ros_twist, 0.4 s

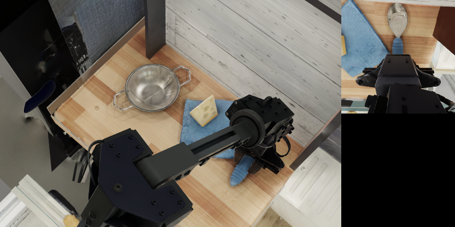R 339 -77 23, -18 -1 -98, 7 -100 0, 21. Camera 96 -122 764, 28 25 -93, 66 -75 0

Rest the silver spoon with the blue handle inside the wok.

twist: {linear: {x: -0.010, y: 0.004, z: 0.042}, angular: {x: 0.02, y: 0.06, z: 0.01}}
gripper: {position: 0.000}
